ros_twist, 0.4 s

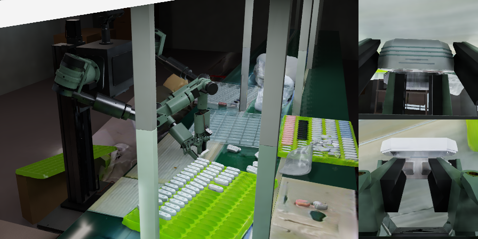R 436 22 44, 0 1 -100, -28 -96 -1, 22. L 432 21 12, 78 -21 -59, 26 97 0, 64. Camera 938 -1677 846, -32 88 -34, 94 34 0

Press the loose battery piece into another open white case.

right_twist: {linear: {x: -0.002, y: -0.004, z: 0.015}, angular: {x: 0.00, y: 0.00, z: 0.00}}
right_gripper: {position: 0.025}
left_twist: {linear: {x: 0.000, y: 0.000, z: 0.000}, angular: {x: 0.00, y: 0.00, z: 0.00}}
left_gripper: {position: 0.060}
